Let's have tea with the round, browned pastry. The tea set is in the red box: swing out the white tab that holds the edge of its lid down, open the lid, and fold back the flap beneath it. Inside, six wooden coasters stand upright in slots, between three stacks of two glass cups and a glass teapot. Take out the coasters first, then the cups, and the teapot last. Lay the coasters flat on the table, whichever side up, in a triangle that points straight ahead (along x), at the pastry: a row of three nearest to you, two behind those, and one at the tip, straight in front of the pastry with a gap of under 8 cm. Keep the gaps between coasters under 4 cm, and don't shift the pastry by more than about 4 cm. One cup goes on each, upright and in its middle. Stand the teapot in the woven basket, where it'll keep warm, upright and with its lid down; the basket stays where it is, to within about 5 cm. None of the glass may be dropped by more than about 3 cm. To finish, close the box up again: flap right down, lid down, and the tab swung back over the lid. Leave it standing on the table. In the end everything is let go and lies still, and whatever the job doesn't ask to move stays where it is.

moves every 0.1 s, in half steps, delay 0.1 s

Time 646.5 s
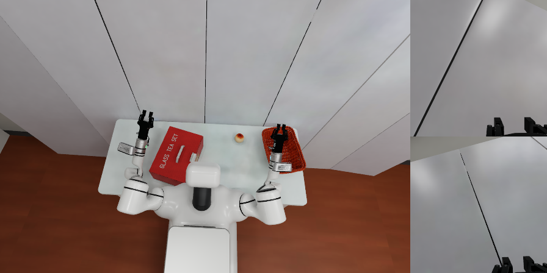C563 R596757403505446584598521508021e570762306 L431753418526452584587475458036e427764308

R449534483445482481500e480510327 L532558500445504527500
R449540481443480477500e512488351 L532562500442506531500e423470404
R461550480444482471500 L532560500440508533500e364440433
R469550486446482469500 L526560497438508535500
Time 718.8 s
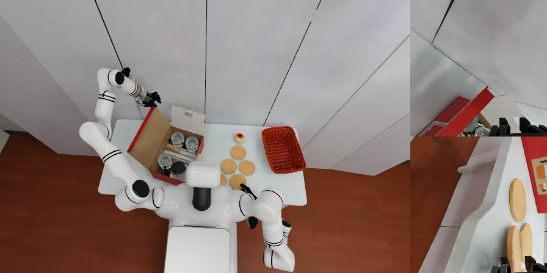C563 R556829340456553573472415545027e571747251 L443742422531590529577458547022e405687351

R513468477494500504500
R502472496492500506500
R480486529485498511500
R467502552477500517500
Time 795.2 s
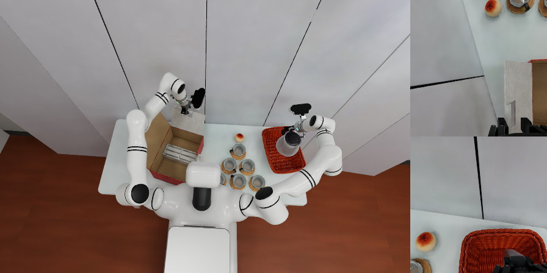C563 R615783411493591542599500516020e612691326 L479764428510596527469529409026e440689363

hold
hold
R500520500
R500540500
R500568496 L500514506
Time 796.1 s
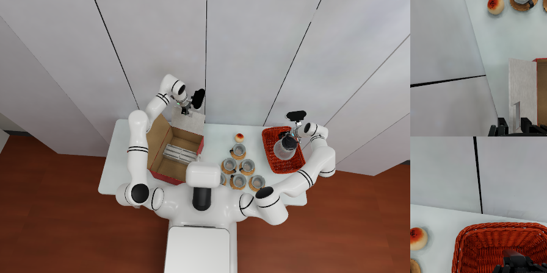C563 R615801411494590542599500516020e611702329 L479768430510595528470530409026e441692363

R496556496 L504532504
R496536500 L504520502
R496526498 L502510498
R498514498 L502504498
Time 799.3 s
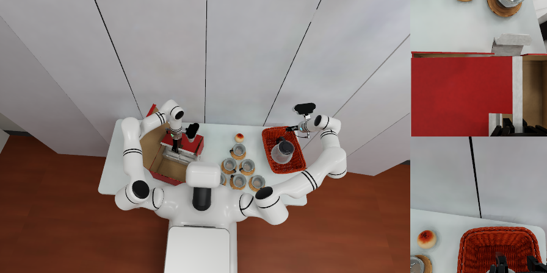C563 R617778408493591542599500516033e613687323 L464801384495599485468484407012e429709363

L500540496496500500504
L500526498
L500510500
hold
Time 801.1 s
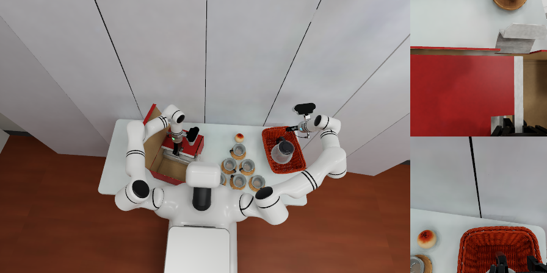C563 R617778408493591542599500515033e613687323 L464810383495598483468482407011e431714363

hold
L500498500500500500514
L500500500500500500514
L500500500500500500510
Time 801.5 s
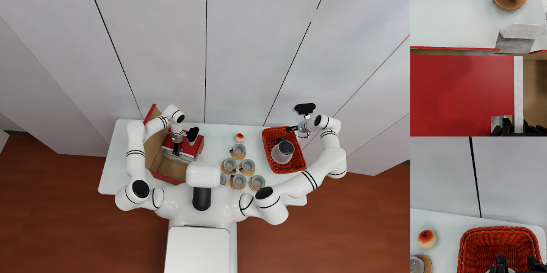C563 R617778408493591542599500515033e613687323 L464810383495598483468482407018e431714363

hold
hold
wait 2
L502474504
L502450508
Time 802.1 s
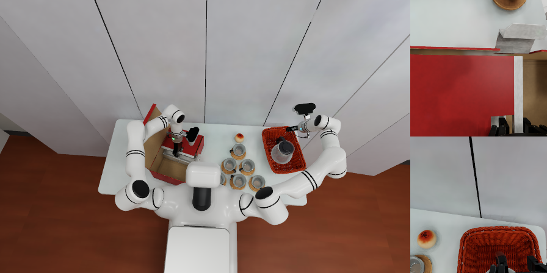C563 R617778408493591542599500515033e613687323 L464809383494598482468482407024e431712363

L495420520504500502500
L483406527506500504500
L466390540510500507500
L452384547513500509500
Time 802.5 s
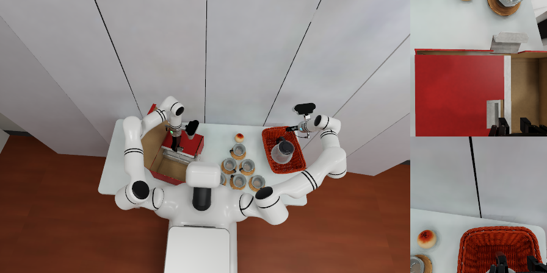C563 R617778408493591542599500515033e613687323 L462794387493599485468483407024e430704363

L445382549515500511500
L441384549515500511500
L439384551513500509500
L439384551513500509500
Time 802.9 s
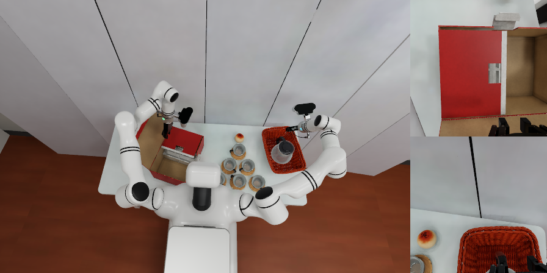C563 R617778408493591542599500515033e613687323 L451771396485599493468489406024e429691362

L437392552515500511500
L433398550515500511500
L431426548513498509500
L431452548513498509500
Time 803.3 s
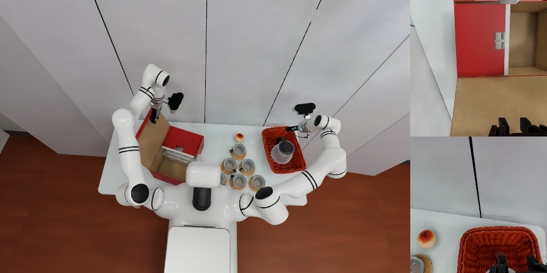C563 R617778408493591542599500515033e613687323 L436749407477597503467496406024e430681360

L428488544511500509500
L426510542510498507500
L441536527506498506500
L461548516
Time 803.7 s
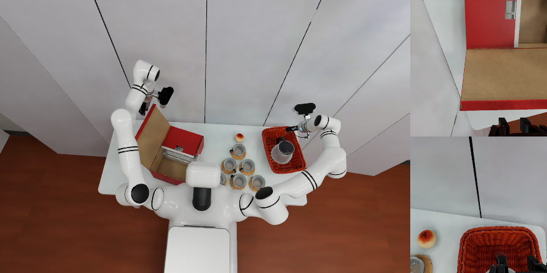C563 R617778408493591542599500515033e613687323 L423750415472596510467500405024e428681359

L480560507
L488564503
L510540493498500498500e486530505
L525512489e496516504
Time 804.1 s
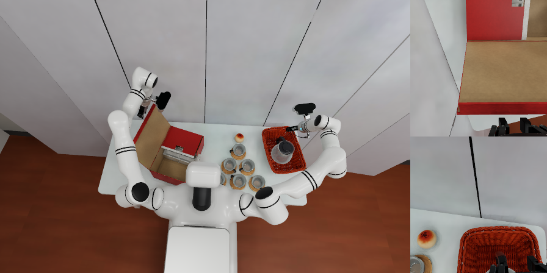C563 R617778408493591542599500515033e613687323 L421760416473596510468500405024e425685360

L557490479498500492500
L582480469495500488500
L608480464493502482500
L616490462493502482500
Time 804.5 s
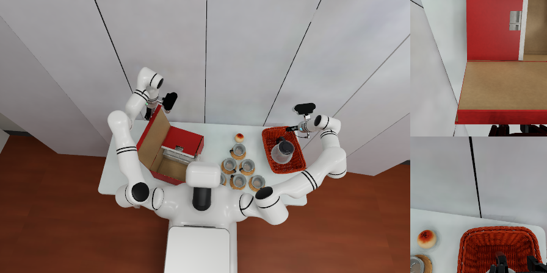C563 R617778408493591542599500515033e613687323 L436757410480598507469500405024e427686360

L622508459493502482500
L620520459493502482500
L614538460495502484500
L610552464497502488500
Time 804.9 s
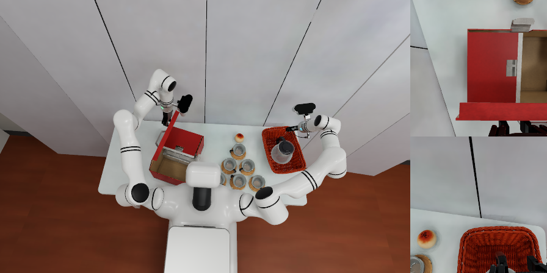C563 R617778408493591542599500515033e613687323 L457759403491600503469500405024e432687362

L602570464496504492500e535552514
L594582467496504492500e539560514
L580598470496502494500
L569606472496502494500
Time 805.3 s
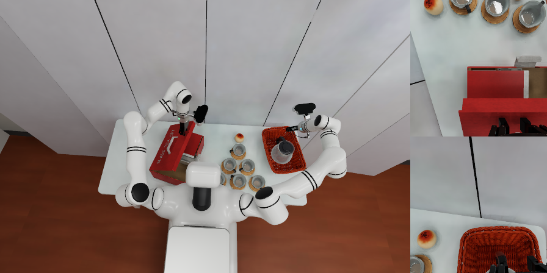C563 R617778408493591542599500515033e613687323 L479776397498600502468501405024e439698364

L553612477
L539614482498500496500
L523594489
L512572491
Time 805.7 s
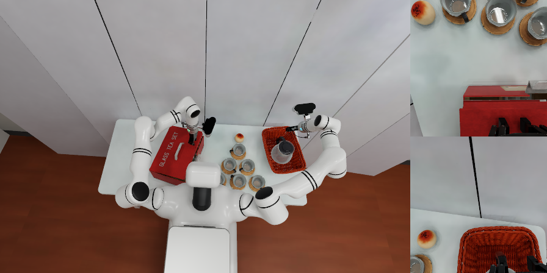C563 R617778408493591542599500515033e613687323 L487794394500600501468501405024e443708364

L506538496
L502514496
hold
hold
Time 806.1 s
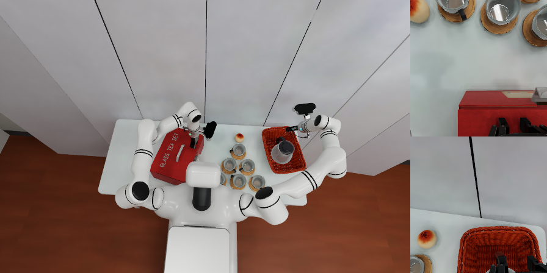C563 R617778408493591542599500515033e613687323 L488801393500600500468500405024e444712364

hold
L500506500
L500508500
L500508500
L500508500
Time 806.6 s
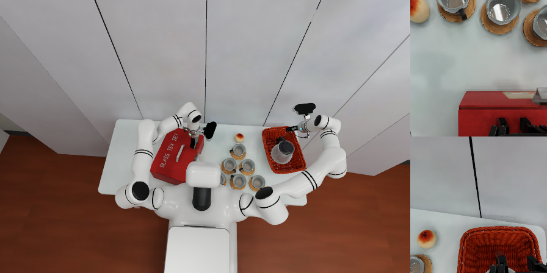C563 R617778408493591542599500515033e613687323 L488802393500600500468500405024e444713364

L500510500
L498510500
L500500500
hold
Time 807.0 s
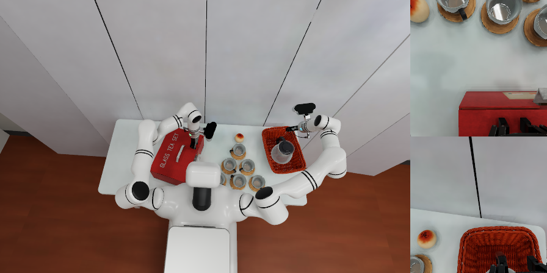C563 R617778408493591542599500515033e613687323 L488802393500600500468500405024e445713363

L500498500
hold
L500480498500500500476
L500462498500500500476
L511464483500500500488
L520476467
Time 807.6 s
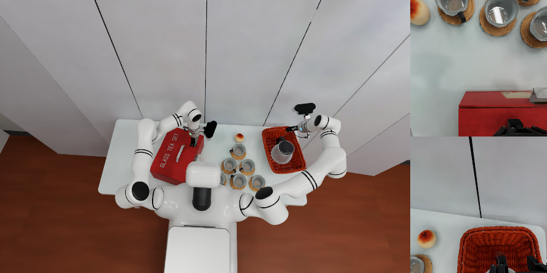C563 R617778408493591542599500515033e613687323 L488798392500600500468500405000e444711364

L538484432
L547484413
L543500415
L536516426
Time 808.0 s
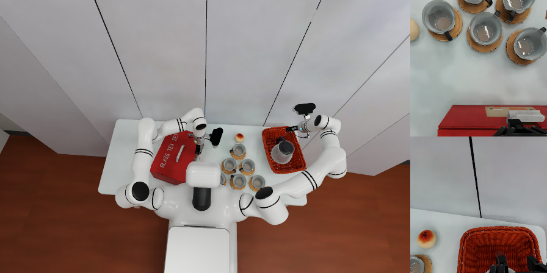C563 R617778408493591542599500515033e613687323 L497795376500600500469500405000e446711364

L518532457
L509542481
L488528501
L478510503
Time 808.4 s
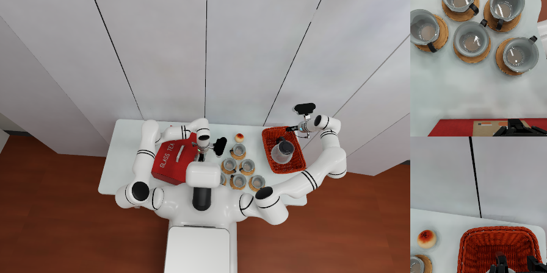C563 R617778408493591542599500515033e613687323 L499802371500600500468500405000e446713363

L469498512
L463496516
L459498516
L459498514
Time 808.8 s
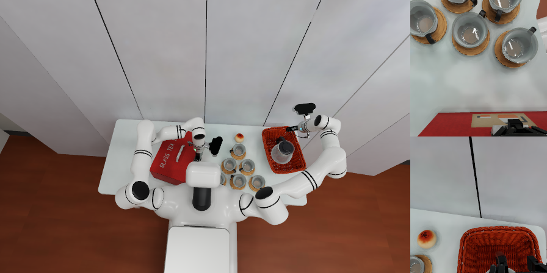C563 R617778408493591542599500515033e613687323 L494801373500600500467500406000e442714363

L459500514
L461500514
L474500509
L490498505
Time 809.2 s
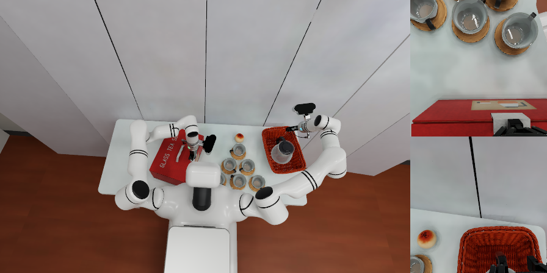C563 R617778408493591542599500515033e613687323 L487801375500600500467500405000e436714363

hold
hold
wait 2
L508490498500500500530
L520480493500500500530
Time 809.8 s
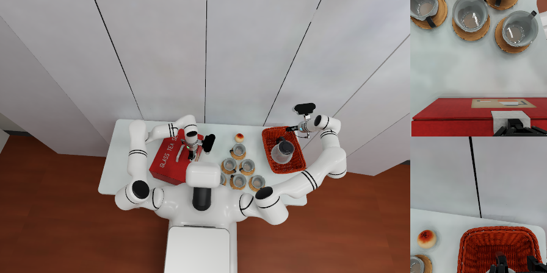C563 R617778408493591542599500515033e613687323 L486801375500600500468500405007e435712363

L518458495502500500523
L508442498502500500505
L485430519504500500500
L466428534506500498500
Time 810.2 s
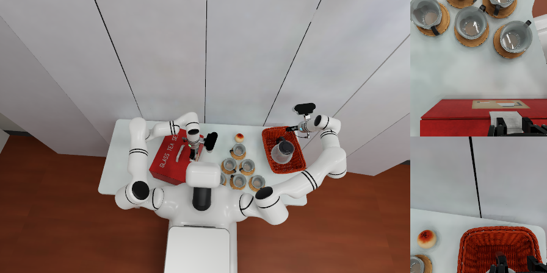C563 R617778408493591542599500515033e613687323 L488790375501600501467501405030e435707364

L449422547510500497500
L441416553510498497500
L449432547508498498500
L460448536506498498500
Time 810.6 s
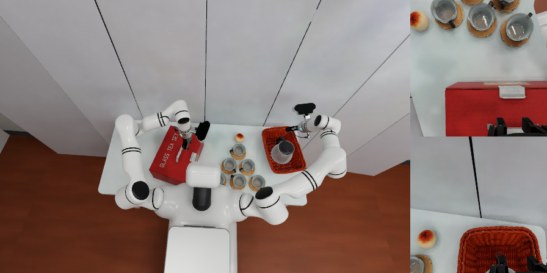C563 R617778408493591542599500515033e613687323 L479777384502600506467507406030e428699363

L477474515
L492492506
hold
hold
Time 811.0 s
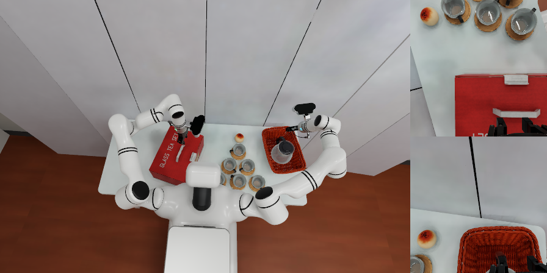C563 R617778408493591542599500515033e613687323 L475772387503600508467509406030e424696362

hold
hold
hold
hold
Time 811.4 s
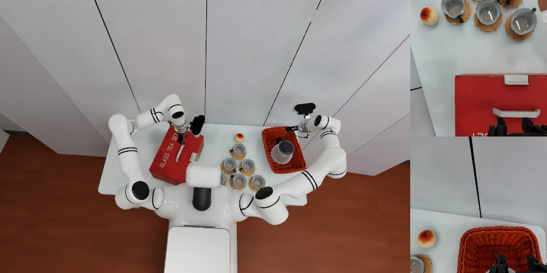C563 R617778408493591542599500515033e613687323 L475772387503600508467509406030e424696362

hold
hold
hold
hold
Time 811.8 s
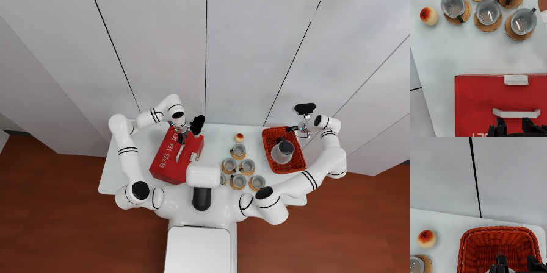C563 R617778408493591542599500515033e613687323 L475772387503600508467509406030e424696362

hold
hold
hold
hold
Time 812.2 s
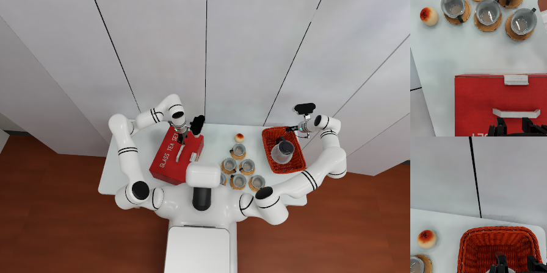C563 R617778408493591542599500515033e613687323 L475772387503600508467509406030e424696362

done
